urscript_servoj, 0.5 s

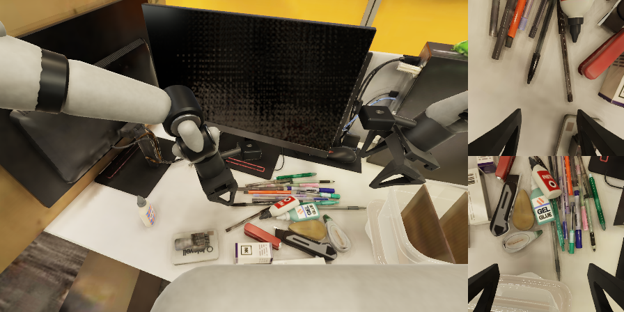R joints -68 95 -72 -131 29 20 -55, 363 -212 192, 5 43 -90, 99 -12 0, 78. L joints -86 44 -99 -108 66 40 -20, 375 78 86, -4 -30 -95, -93 -33 14, 51. Torso joints 560. Base. Camera 61 60 538, 69 0 -72, 0 -100 0
servoj([-1.1942, 1.6551, -1.2503, -2.2941, 0.5120, 0.3434, -0.9615]) # right
rq_move(33) # right
servoj([-1.5023, 0.7728, -1.7291, -1.8872, 1.1484, 0.7020, -0.3575]) # left
rq_move(109) # left
set_torso([0.560])
set_base([0.000, 0.000, 0.0000])

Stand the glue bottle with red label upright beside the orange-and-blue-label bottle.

servoj([-1.3346, 0.8948, -1.6771, -1.9375, 1.1569, 0.4008, -0.3327]) # left
rq_move(111) # left
set_base([0.000, 0.000, 0.0001])
